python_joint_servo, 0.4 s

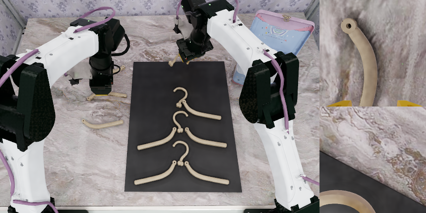R joints 22 148 138 -65 -5 -3, 511 -82 52, 20 18 -96, 44 -90 -7, 8. L joints -19 125 100 -67 -12 -116, 400 202 53, 3 22 -97, 99 11 5, 29. Camera 1 -1 704, 44 2 -90, 0 -100 -2
right.servo_j([0.388, 2.575, 2.412, -1.138, -0.092, -0.049])
right.gripper.move(0.008)
left.servo_j([-0.333, 2.181, 1.745, -1.168, -0.217, -2.027])
left.gripper.move(0.029)

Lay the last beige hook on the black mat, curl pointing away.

right.servo_j([0.398, 2.553, 2.408, -1.156, -0.130, -0.794])
right.gripper.move(0.000)
left.servo_j([-0.330, 2.220, 1.728, -1.132, -0.244, -2.012])
left.gripper.move(0.030)
